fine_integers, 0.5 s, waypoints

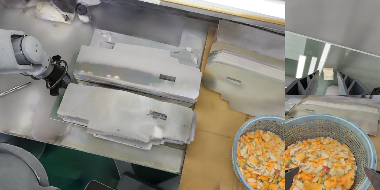R 251 -401 155, 75 31 -58, 37 -93 -1, 82. L 316 384 12, 12 -24 -96, 89 46 0, 22. Camera 101 7 824, 32 14 -94, 40 -92 0
25070,-40060,15493,-25950,-4956,-13306,8203,31599,38387,1225,15101,24741,-2139,2214

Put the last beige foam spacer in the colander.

25070,-40060,15493,-25950,-4956,-13306,8203,31862,38282,1625,15124,24727,-2134,0
